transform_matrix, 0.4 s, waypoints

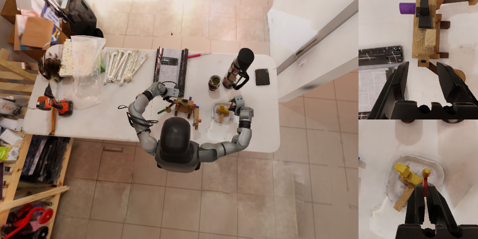R 314 -316 98, 42 25 -88, 31 -94 -12, 4. L 327 70 119, -4 -51 -86, -99 11 -2, 43. Camera -8 -13 1044, 21 3 -98, 12 -99 -1
right matrix: 0.855 0.311 0.415 0.314 0.223 -0.943 0.246 -0.316 0.468 -0.118 -0.876 0.098; gripper: 0.004
left matrix: -0.102 -0.994 -0.040 0.327 -0.852 0.108 -0.513 0.070 0.514 -0.018 -0.858 0.119; gripper: 0.043

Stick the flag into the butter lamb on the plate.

right matrix: 0.859 0.309 0.408 0.311 0.219 -0.943 0.252 -0.316 0.463 -0.127 -0.877 0.091; gripper: 0.000
left matrix: -0.102 -0.994 -0.039 0.327 -0.852 0.107 -0.513 0.070 0.514 -0.019 -0.857 0.119; gripper: 0.045
